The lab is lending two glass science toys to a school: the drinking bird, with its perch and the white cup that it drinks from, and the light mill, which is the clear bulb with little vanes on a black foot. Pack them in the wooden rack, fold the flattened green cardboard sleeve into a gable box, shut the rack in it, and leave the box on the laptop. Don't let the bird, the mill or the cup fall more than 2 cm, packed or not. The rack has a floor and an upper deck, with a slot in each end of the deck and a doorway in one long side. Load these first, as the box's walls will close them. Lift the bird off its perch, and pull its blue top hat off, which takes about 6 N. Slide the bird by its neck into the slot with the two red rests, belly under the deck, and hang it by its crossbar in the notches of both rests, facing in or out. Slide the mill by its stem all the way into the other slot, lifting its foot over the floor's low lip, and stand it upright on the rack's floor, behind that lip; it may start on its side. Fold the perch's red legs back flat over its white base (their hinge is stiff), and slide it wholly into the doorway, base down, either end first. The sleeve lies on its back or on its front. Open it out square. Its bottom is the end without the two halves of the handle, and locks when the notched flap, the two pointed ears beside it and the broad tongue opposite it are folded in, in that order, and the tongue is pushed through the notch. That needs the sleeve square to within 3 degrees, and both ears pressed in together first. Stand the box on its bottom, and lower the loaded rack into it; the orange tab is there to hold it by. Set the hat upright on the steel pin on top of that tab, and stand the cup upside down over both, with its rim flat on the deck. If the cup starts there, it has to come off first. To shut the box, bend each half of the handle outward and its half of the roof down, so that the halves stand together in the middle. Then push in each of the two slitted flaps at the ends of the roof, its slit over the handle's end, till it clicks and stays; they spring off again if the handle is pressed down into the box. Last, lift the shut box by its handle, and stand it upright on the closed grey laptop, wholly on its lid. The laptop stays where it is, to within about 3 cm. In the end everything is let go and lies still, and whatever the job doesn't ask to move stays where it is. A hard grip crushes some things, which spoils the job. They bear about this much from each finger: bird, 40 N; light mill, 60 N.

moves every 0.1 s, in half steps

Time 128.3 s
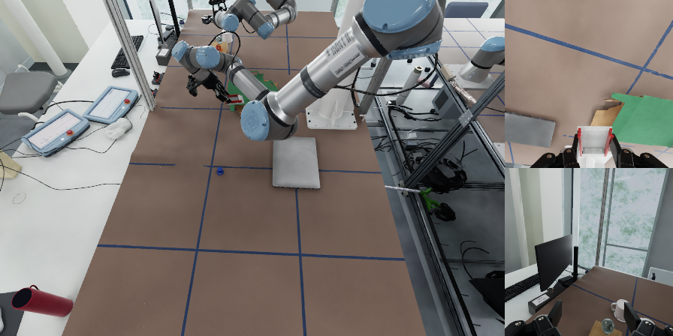C554 R442671637461526588591496541087 L470706504552584515473500596048

L526412661505460484490
L523426628504468485490
L517446593503478490490
L512464560503486492490
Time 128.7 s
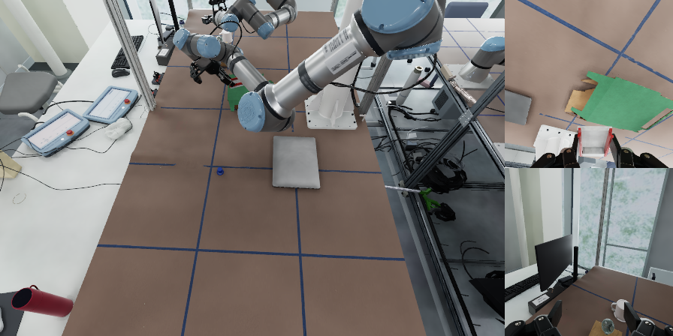C554 R442671637461526588591496541087 L473697520555580524459500591048

L506480535501492496490
L504488518
L501494508
L501498506
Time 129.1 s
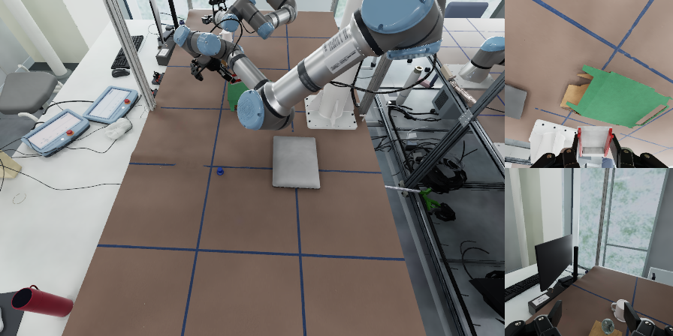C554 R442671637461526588591496541087 L474695523555579526457500590048

L500498503
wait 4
R500506493500496497500
R501520473498488493500
R504540442492476487500
R511564403489462479500
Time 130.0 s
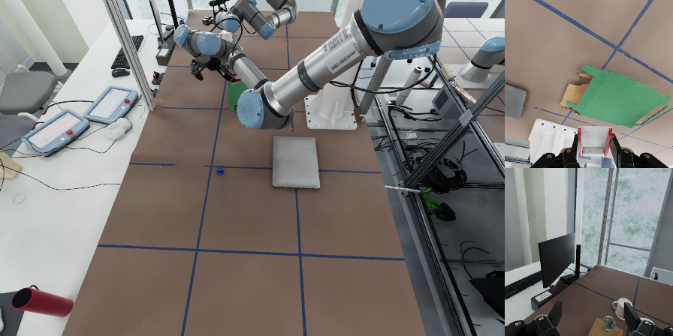C554 R442673634458528587589494545087 L474694524555579526457500590048

R520584362485446474500
R534596323483430467500
R555602288481416465500
R577598262482404464500
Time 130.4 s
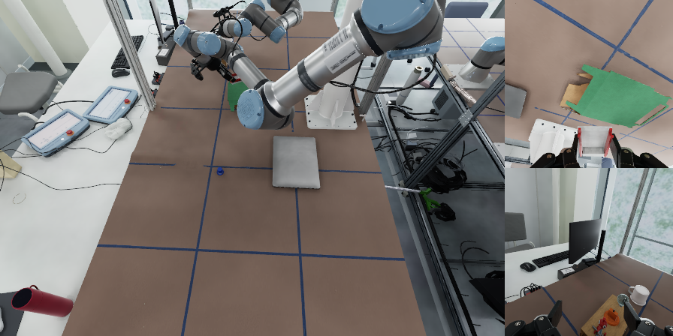C554 R445684615442540571573488567087 L474694524555579526457500590048

R570572309485424474500
R588560298487418475500
R608544291487414478500
R633530275486404479500
